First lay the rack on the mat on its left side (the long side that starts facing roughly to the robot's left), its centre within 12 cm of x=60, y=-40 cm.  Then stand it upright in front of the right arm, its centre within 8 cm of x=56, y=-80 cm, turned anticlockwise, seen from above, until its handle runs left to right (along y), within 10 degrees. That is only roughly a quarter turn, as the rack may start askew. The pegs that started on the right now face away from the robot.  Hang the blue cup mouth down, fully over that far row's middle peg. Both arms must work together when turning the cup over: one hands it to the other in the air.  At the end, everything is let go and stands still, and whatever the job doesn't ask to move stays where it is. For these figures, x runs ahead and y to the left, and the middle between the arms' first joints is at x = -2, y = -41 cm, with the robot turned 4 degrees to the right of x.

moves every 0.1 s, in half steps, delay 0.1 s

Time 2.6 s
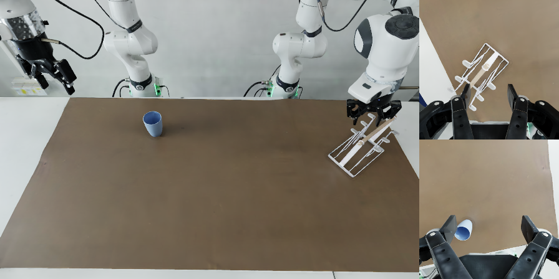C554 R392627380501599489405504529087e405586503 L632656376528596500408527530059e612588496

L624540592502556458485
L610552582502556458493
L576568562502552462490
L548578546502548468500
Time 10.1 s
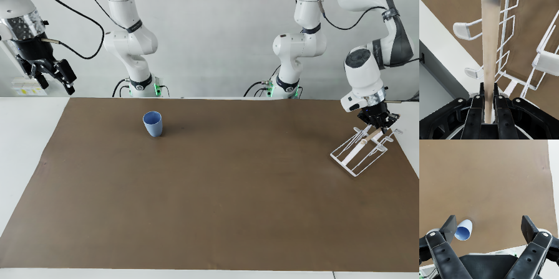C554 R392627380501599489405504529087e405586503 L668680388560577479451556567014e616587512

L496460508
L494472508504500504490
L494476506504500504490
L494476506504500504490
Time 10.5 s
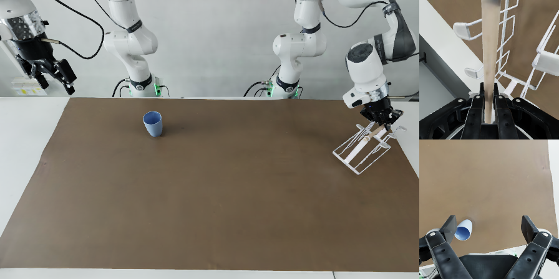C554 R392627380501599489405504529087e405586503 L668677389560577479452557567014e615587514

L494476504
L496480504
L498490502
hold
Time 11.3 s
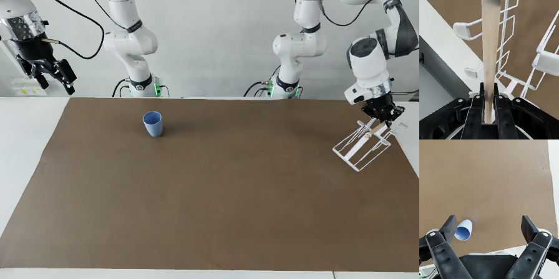C554 R392627380501599489405504529087e405586503 L667673390559578480451555568014e616587516

L500506500
L500506498
L500506498
L500506498
L500506498
L500504498
hold
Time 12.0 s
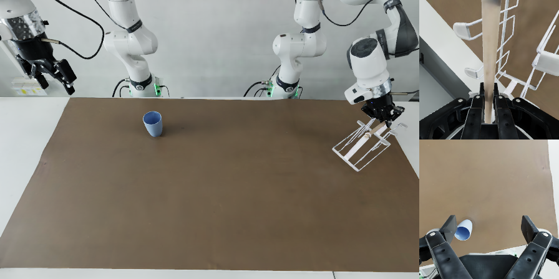C554 R392627380501599489405504529087e405586503 L667674390559578480450555568014e616587516

hold
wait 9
L484494496500494508490
L464490494500488514490
L430480490500478526490
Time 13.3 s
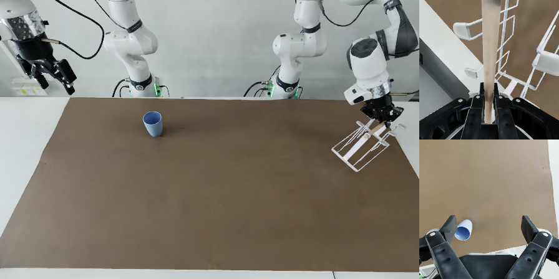C554 R392627380501599489405504529087e405586503 L666674389557579480449554567014e616587516

L404470488504470534490
L382466484504464542490
L370464478506460546490
L366472476506456548490
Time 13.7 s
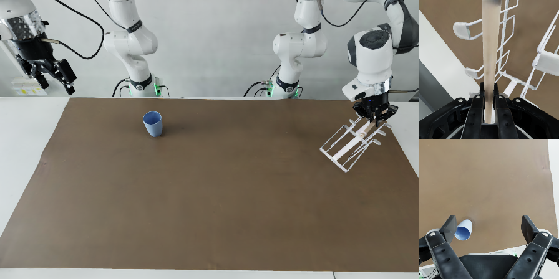C554 R392627380501599489405504529087e405586503 L652671388543589487430542558014e616587514

L364478476506454548490
L364488476506452548490
L364496478506452548490
L366502480506454550490
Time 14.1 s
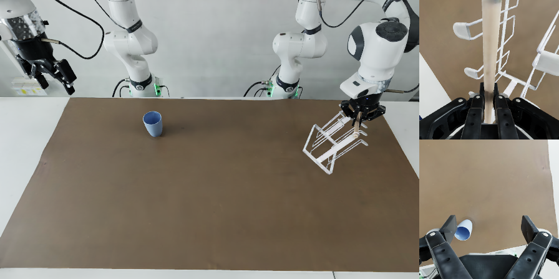C554 R392627380501599489405504529087e405586503 L631668385519598494411520541014e615587508

L366504482506454550490
L366504484508454552490
L364504486508454552490
L362504486508454552490
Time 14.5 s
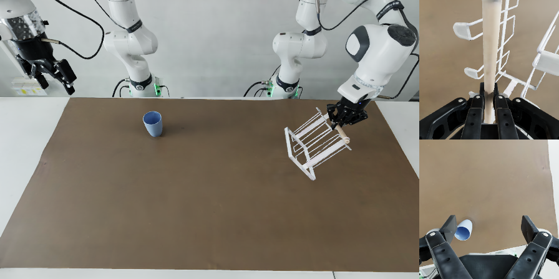C554 R392627380501599489405504529087e405586503 L611670382493600497402493520014e614587503

L362504484506454552490
L362508482504454552490
L360514482504454552490
L358526486504454552490
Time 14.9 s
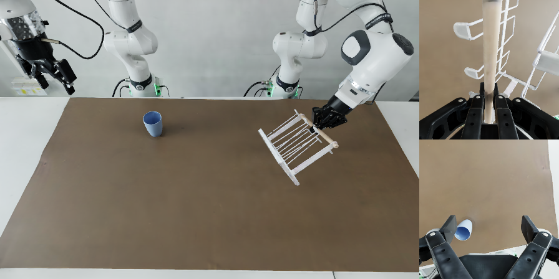C554 R392627380501599489405504529087e405586503 L593670379470595495405470501014e613587501

L356536490504454552490
L356548492504452552490
L354558494506452554490
L356570494506454552490
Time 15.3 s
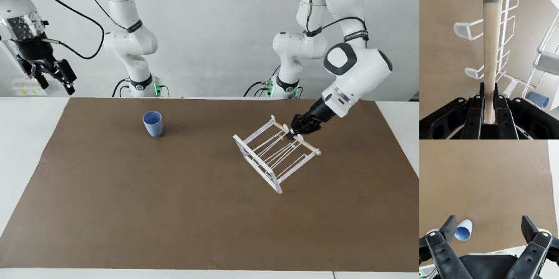C554 R392627380501599489405504529087e405586503 L569675374444581485422442479014e611587499

L358578492506456550490
L368580492504460546490
L376578490502462542490
R522508502498494504500 L396578490502468536490
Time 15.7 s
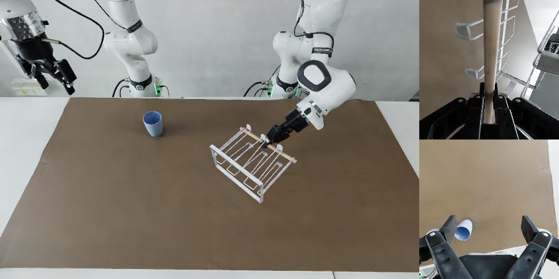C554 R392627380501599489405504529087e405586503 L550684372430566473444426463014e608588494

R544516504494490508500 L412578490502474530490
R584530510488480516495 L442578492502482522490
R614544518484474522495 L462574490500488514490
R642552532480468528491 L478562488498492508490
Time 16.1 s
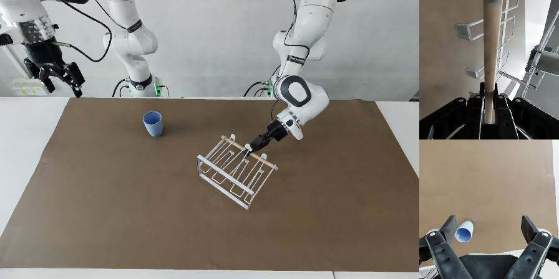C554 R399629378499599487403502523085e406586504 L535700372424554463464418455014e601591484

R654556542478466530500 L484550488498496506490
R656558548476464530493 L484534490498498506490
R652560546474464530500 L484522492498500506490
R648560542474464530493 L484508492496500506490
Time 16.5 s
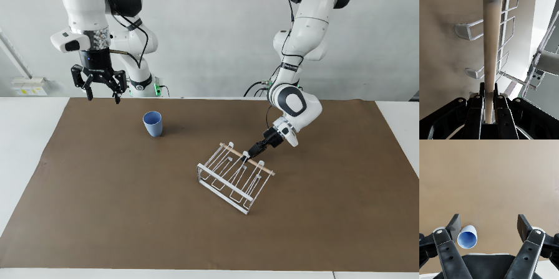C554 R424637380489597477401490504077e409586513 L535709371425553461466418453014e598594479

R644560538474464530500 L488502494496502504490
R644558534474464530492 L490500498498502504525
R644556530474466530500 L490498498498500504525
R646554528474466530492 L490498498498500504525
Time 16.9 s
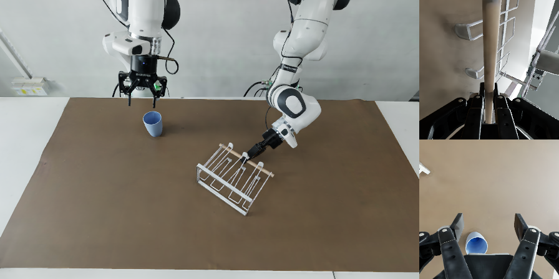C554 R446645384482592464403477488071e411586519 L534710371425553460466418454014e598595477

R648554524474464530500 L492498500498500504516
R652556518474464528493 L510492510
R656560512476464528500 L528484520
R660562506478464526493 L562466532498504500500
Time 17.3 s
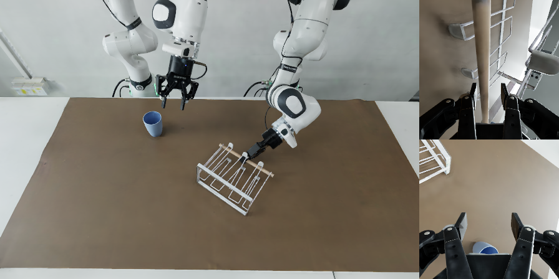C554 R472654390476581447414457473062e415586519 L534709370424552460467417455039e598594478

R664564504478462526495 L590448548496510500500
R670560502478462526492 L618428558486524494500
R676556500480462524500 L632414564478536490500
R680554498480464524492 L636410566472544486500
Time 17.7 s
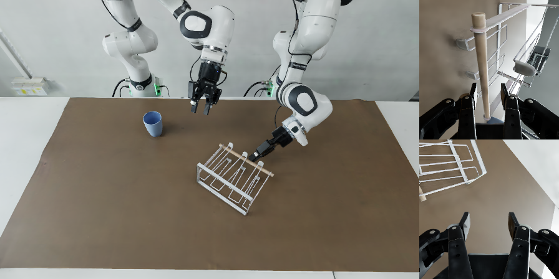C554 R495664394477570433429440462054e421587510 L545704371423551462463415461038e603592482

R680554498482466524500 L632414566470548484500
R678566492480466526493 L626420564468550482500
R674578488480466526500 L622426562468552480500
R646606470482468524494 L620430556468552480500
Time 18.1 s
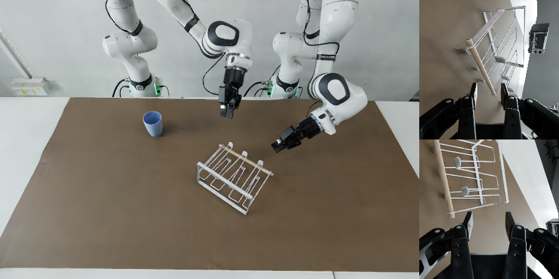C554 R520672396482559421448426457046e429591494 L565691375419551472451414486038e611589491

R620632454484470522500 L618430548470550480500
R576638438486478516495 L606438540472546482500
R542634430488484512500 L594446536476542482500
R522600438492490508500 L572462530482532484500
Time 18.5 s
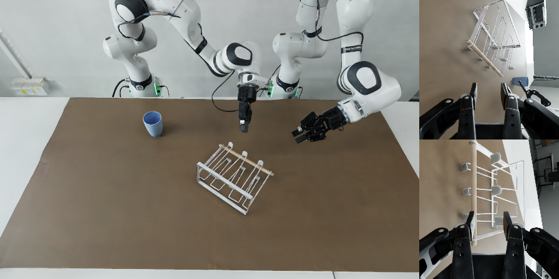C554 R535691392490550414465417456041e440601478 L582680380417554483444418513038e615588496

R516568452492492504500 L554474528488524486500
R518528470494494500500 L532488524494516490500
R520504484494496498500 L520498524500510492500
R518492492496498496500 L512504524502508494500
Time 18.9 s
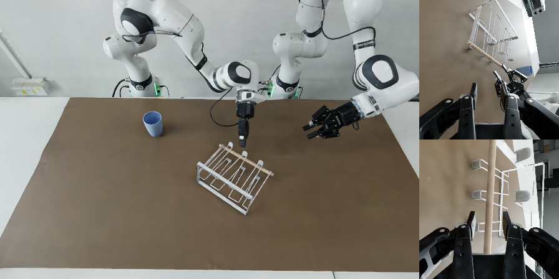C554 R535703385490548413470415456040e445607470 L589675381418556487443422526038e617588496

R518490494496498496500 L512506524504506494500
R514492492 L512506522504506494500
R512494492 L512506522504504494500
R510496492 L510504518504502496500
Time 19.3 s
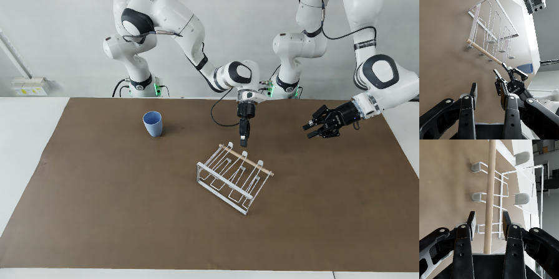C554 R537703385491548413470415457040e445608470 L589676382419557488442423527038e617588496

R508500494 L506500512
R506502496 L502496510
R504504498 L500496506
R502504500 L498496506
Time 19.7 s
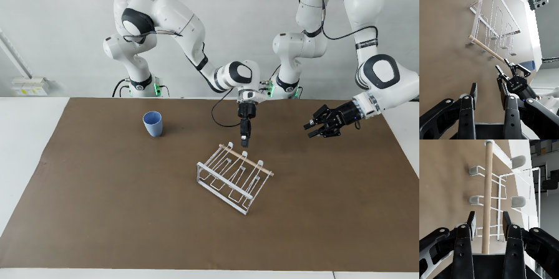C554 R537702385492546412470415458040e445608470 L591676383419558490442424528038e617588496

R502504500 L498496504
L498500504
L498502504
L498504504
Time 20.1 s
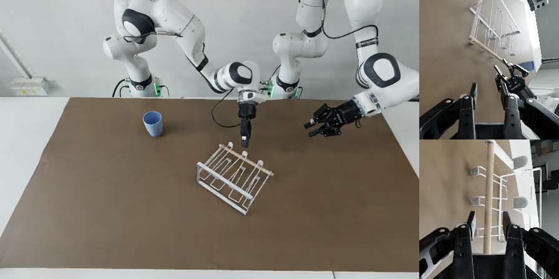C554 R538702384492547412469415458040e446608470 L591675383419558490441423527038e617588497

L498504504
hold
hold
hold
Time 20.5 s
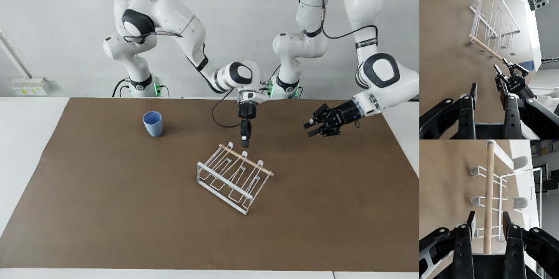C554 R538702384492547412469415458040e446608470 L590676384419558490442423526038e617588497

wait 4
R502512492496500500500
R506522484490502500500
R504532468492502500500
R500536456494504502500
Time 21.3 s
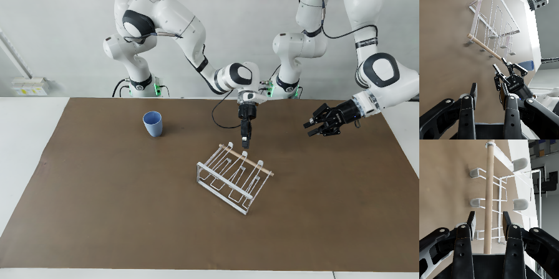C554 R538703383493545411469414459040e446609469 L590676384419558490442423526038e617588497

R498530454
R496522454
R496516458
R498514462
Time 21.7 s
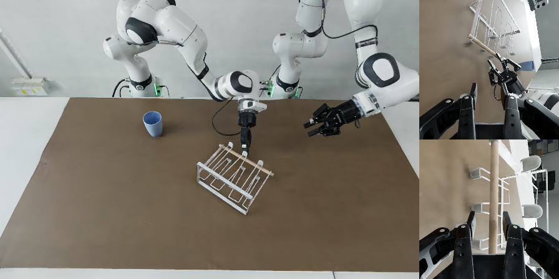C554 R538708377492543410469413461040e448613466 L590676384419558490442423526038e617588497

R498514464
R498516464
R500516466
R500514468
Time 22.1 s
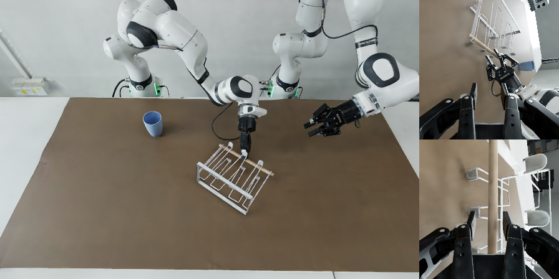C554 R537710373491543410469413462040e449616464 L590676384419558490441423526038e617588497

R500510478
R500506486
R500502492
R500500494
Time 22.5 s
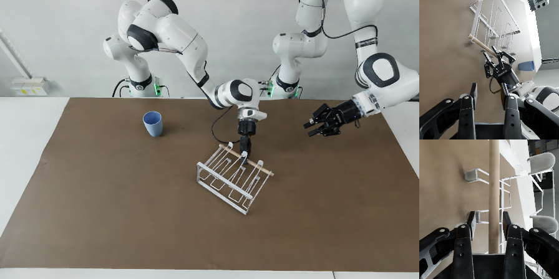C554 R537712370491543410469413462040e450617462 L590676384419558490441423526038e617588497

R500500494
R500500494
R500502496
R498502496
R500502498502498502460
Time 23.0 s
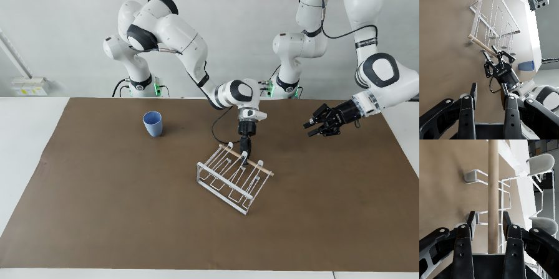C554 R537711369491543410468413462040e450618462 L590676384419558490441423526038e617588497

R500500498502498502460
R500500500500500500461
R500500502500500500477
R498508508502500500486
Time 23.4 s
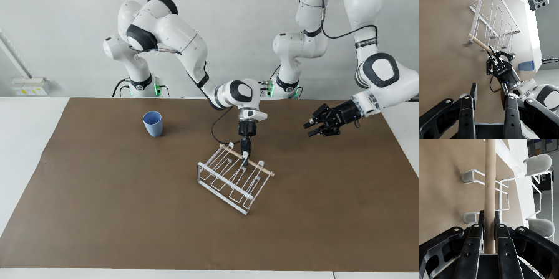C554 R538711368491542410469413462014e449618462 L590676384419558490441423526038e617588497

R498508508502500500486
R498508508502500500486
R498508508
R498508508
R498508506
R498508506
R498492506
R498476506
R496454506
R496434506
R494424504
R492416500
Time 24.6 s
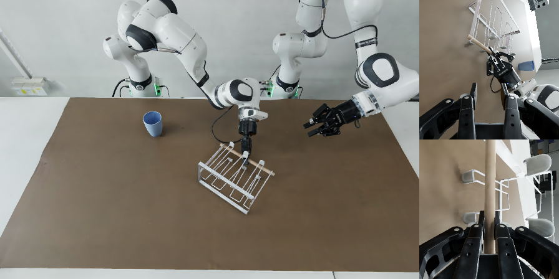C554 R538710369492545411469414460014e449617462 L590676384419558490441423526038e617588497

R488422496
R486432496494502502490
R486442496494502502490
R486448496494502502490
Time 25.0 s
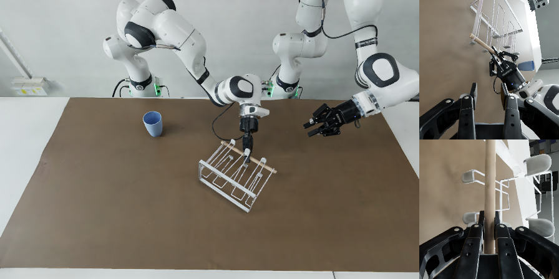C554 R539706369492545411469414459014e448615463 L590676384419558490441423526038e617588497

R486448496494502502490
R486448496494502502490
R486452498
R486462500
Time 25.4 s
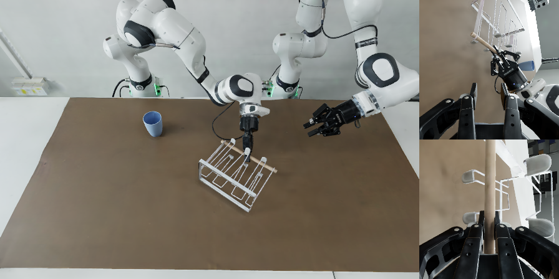C554 R539704369492545411470414459014e447614464 L590676384419558490441423526038e617588497

R488478502
R492494502
R496506500
R500510498
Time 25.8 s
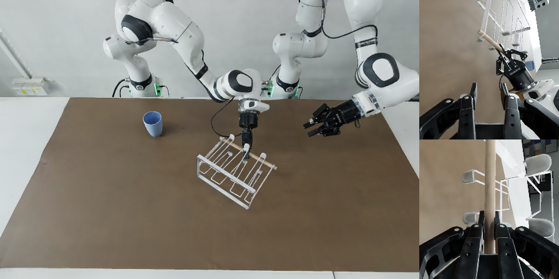C554 R537699369492543410470413461014e446612466 L590676384419558490441423526038e617588497

R502508496
R504504496
R506504494
R506504496
R506504496
R506504496
R506504496
R508504496
R508502496
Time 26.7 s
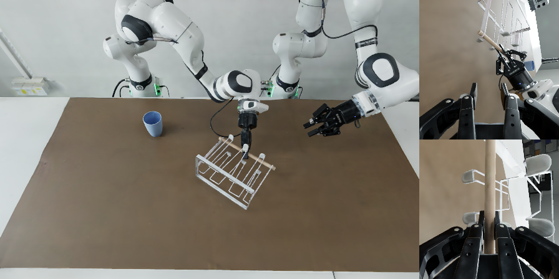C554 R536700369491543410471413461014e446612466 L590676384419558490441423526038e617588497

R508500496
R506500498
R506498498
R504498500
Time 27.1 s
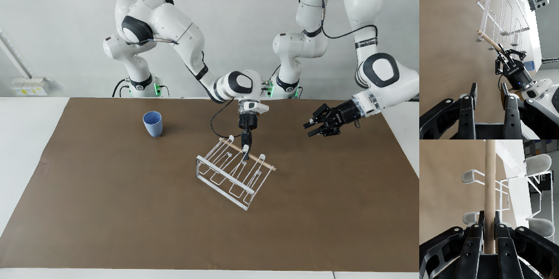C554 R537700369491543410470413461014e446612465 L590676384419558490441423526038e617588497

hold
hold
hold
hold
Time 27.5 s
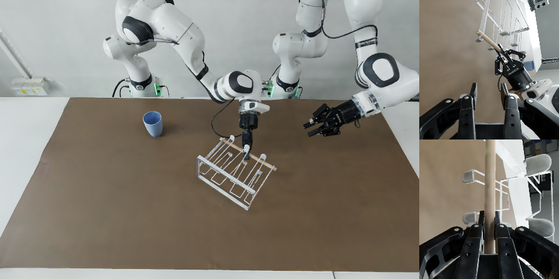C554 R537700369491543410470413461014e446612465 L590676384419558490441423526038e617588497

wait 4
R480490494508498496490
R460482488516494494490
R420464478532490490490
R384444470544484488490
R346424472554478488490
R326412482556474488490
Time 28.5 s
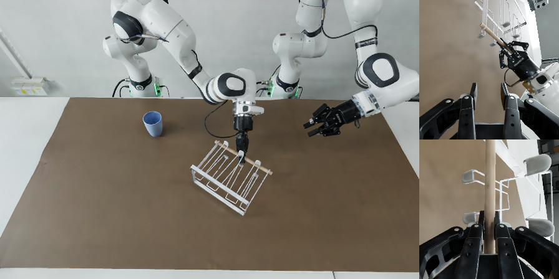C554 R530698363497558418465423447014e438608466 L590676384419558490441423526038e617588497

R336418500550474488490
R358430516544476490490
R382446528540478490490
R398452532538478490490
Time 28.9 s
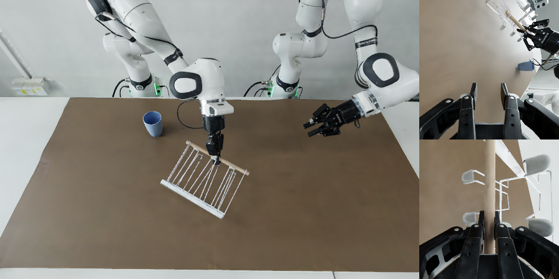C554 R508687356509576435466441426014e422598472 L590676384419558490441423526038e617588497

R402452528536478490490
R398448520534480490490
R376440516540480490490
R360432514546478488490
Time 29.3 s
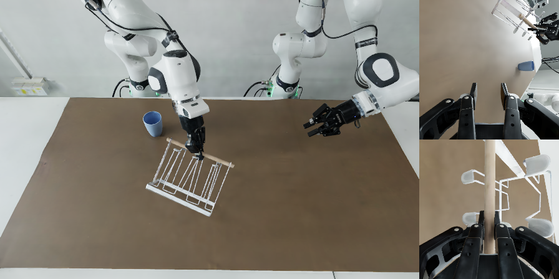C554 R494680358520588456470463412014e415593479 L590676384419558490441423526038e617588497

R352422508550476486490
R350416502552476482490
R354428502556476478490
R358444502558474474490
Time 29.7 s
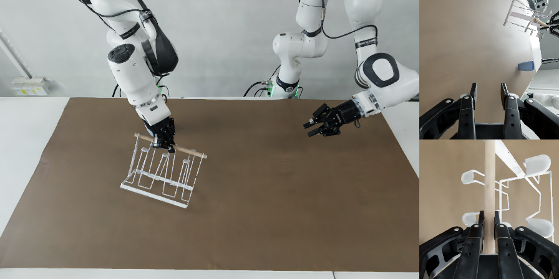C554 R467670361527596488479493403014e409592481 L590676384419558490441423526038e617588497

R362472502558474468490
R364492502560476464490
R370510504556478464490 L478500508496506498500
R376518506552480468490 L456502516492510494500
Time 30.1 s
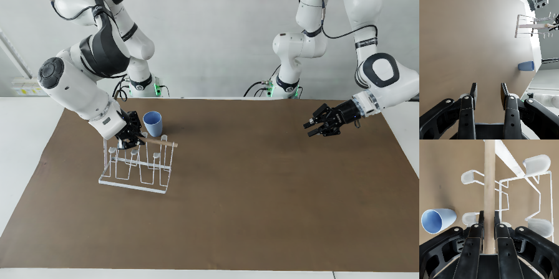C554 R443666366534592521489526404014e399598470 L590676384419558490442423527038e617588497

R392530504542482472490 L414502530486518490500
R404536504536484478490 L380500546482524486500
R436548500524486482490 L352494562476530484500
R460556498514490486490 L342488574472532482500
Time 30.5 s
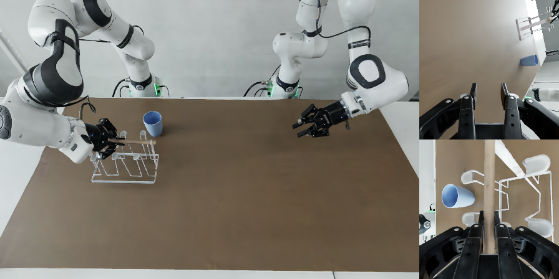C554 R425673369541579545500549413014e388611456 L578678386421561494441428537038e615587499

R486556494506492490490 L342486580470534482500
R498550496500492494490 L344488582470534482500
R502534496496494496490 L348490580470534480500
R502526494494496496490 L350492576470534480500
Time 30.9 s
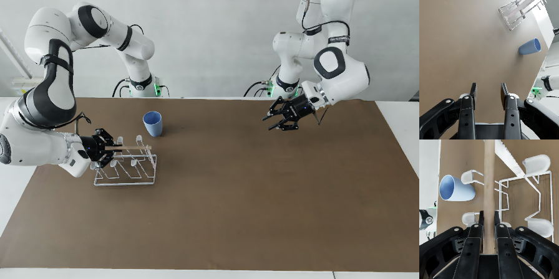C554 R422682369542575551504555417014e385618451 L552678395426567499444439556038e613587505

R500516496494496496490 L350494574470534480500
R498510498494496496490 L352494572470536480500
R498506498496496496525 L354496568468536480500
R500504498496498496525 L354496566468536478500
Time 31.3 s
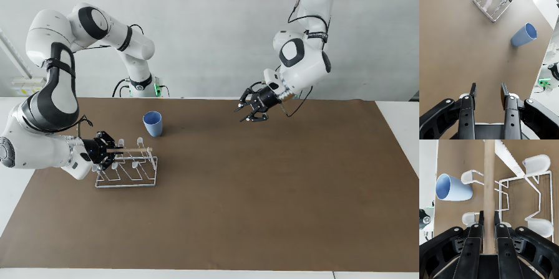C554 R422684369542575551504555416014e386619450 L526679406432573501450453573038e610587509

R500502498496498496525 L354498560468536476500
R500502498496498496515 L348498552470536476500
R494484492496498496500 L342498544472536476500
R488468488 L334500538472534478500
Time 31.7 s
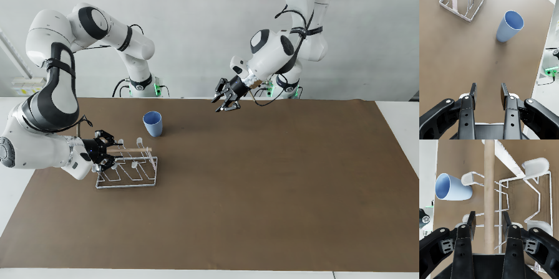C554 R422684368542575551505554416039e386619450 L504679418440580501462470588038e606587509

R476436492504506494500 L328506534474534478500
R466408498510512492500 L324510530474534480500
R460392516522524486500 L322520524474532480500
R458388528532534480500 L320530516474530482500
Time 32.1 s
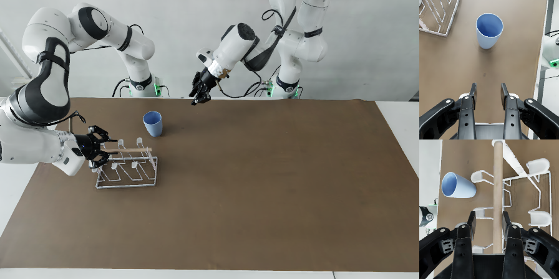C554 R418676368543575551504554416039e385619450 L480680427449586499478487597038e597588502

R460400532534538478500 L334544502478526486500
R462416532534536480500 L348554490482522488500
R474436524528528484500 L384550478488514492500
R486450520522520488500 L412540472490508494500
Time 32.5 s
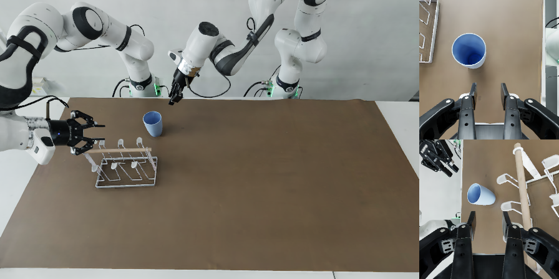C554 R412662373557564552497565424039e381619452 L458687432455589497492499600038e585594490

R498468510516514492500 L446520470492502496500
R506478506512508494500 L470500472494498498500
R508484504508506496500 L486488474494496498500
R508486504508504496500 L492482476494496498500
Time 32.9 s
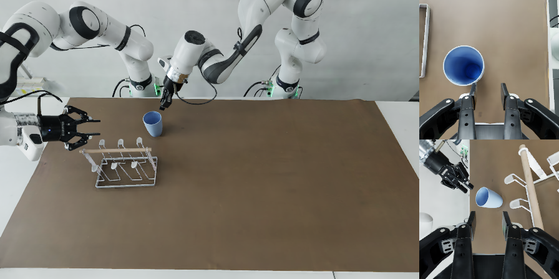C554 R410659375562559552495569428039e378619453 L450693431456590498496500600038e578598484

R506486502508504496500 L496484478494496498500
R506486502508504496500 L496486480494496496500
R504490500506504498500 L498490484
R502494498 L498494490
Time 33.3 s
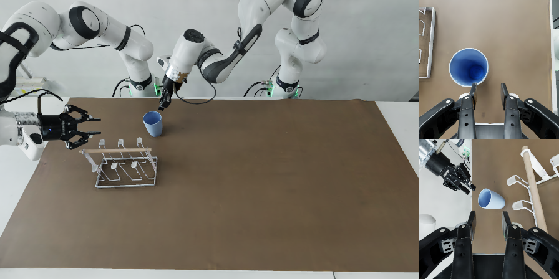C554 R410657375563558552494570429039e378619453 L449692429456590495495502600038e578599484

hold
hold
L500504500
L500504502
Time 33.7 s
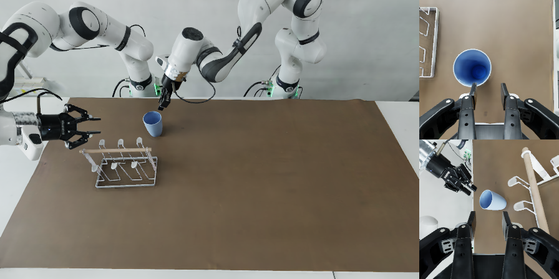C554 R410657375564557552494571430039e378619453 L449691428457590495494503600038e578599484

hold
hold
hold
hold
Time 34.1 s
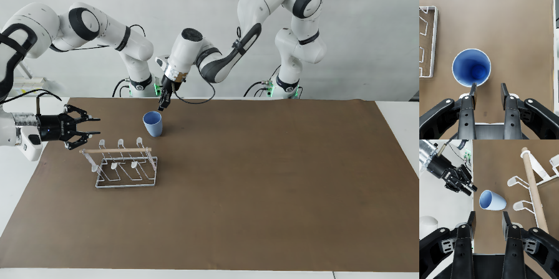C554 R410657375564556552494571430039e378620453 L449691428458590495494503600038e577599483

L482506500
L464516498
L448534498
L438550496
L444562494
